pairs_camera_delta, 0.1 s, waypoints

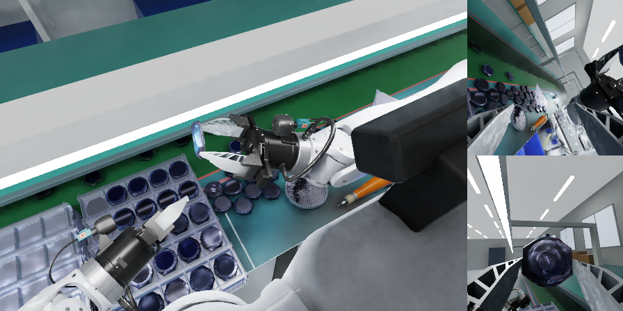R -44 -23 421, -91 -13 -40, -17 -75 64, 54. L -97 95 510, 60 -59 54, 42 -33 -84, 69. Camera 727, 0 -58 -82

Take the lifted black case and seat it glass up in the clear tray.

R: position x=+0 y=+0 z=+0 rotation rx=+0.1 ry=+0.4 rz=-0.1 grip=-40 | L: position x=+20 y=-79 z=-85 rotation rx=+22.5 ry=+19.7 rz=-14.3 grip=-1
